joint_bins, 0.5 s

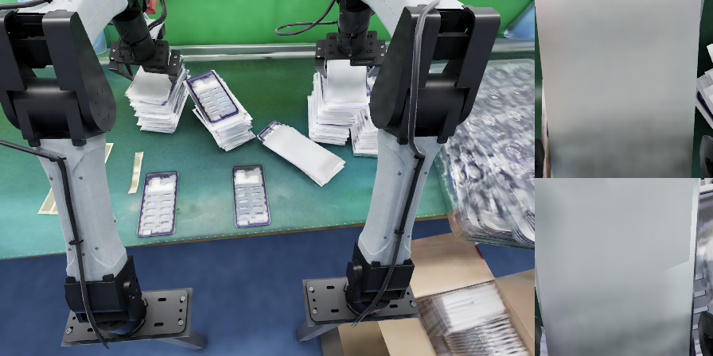R joints 0 120 117 -71 14 10, 466 -252 162, 26 -24 -94, -24 -95 18, 98. L joints -1 128 121 -66 -4 3, 505 209 128, 30 6 -95, -6 -99 -9, 97. Camera -91 -5 562, 55 -8 -83, -8 -100 4

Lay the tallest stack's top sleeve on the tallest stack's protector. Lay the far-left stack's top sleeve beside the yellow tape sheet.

127 128 128 128 128 128 204 128 128 128 128 128 128 204
